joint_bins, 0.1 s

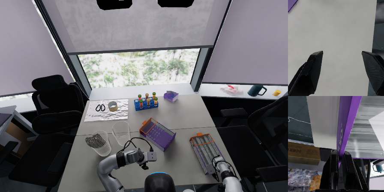R joints -76 -109 96 1 -14 -2 54, 187 -439 81, 6 -46 -88, 99 16 -1, 5. L joints -105 61 -75 -25 -72 67 -34, 225 43 127, -1 -34 -94, -100 -1 1, 55. Camera -48 46 1020, 69 -1 -72, -4 -100 -3

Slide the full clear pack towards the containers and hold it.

128 125 128 126 119 117 119 0 128 128 128 128 128 128 128 179
